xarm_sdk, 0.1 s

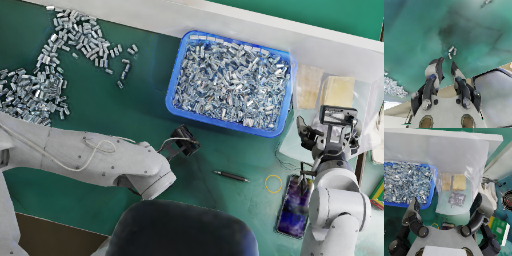R 464 -247 213, 83 11 -54, 13 -99 0, 121. L 268 95 79, 9 -3 -100, -60 -80 -3, 16. Camera 183 -5 1266, 18 4 -98, 24 -97 0
right.set_servo_cartesian([464.4, -246.9, 213.3, 179.8, -57.0, 7.8])
right.set_gripper_position(850)
left.set_servo_cartesian([267.7, 95.4, 78.5, -178.2, -5.1, -36.7])
left.set_gripper_position(110)

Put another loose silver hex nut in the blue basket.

left.set_servo_cartesian([255.5, 98.3, 65.0, -179.1, -3.6, -34.4])
left.set_gripper_position(112)
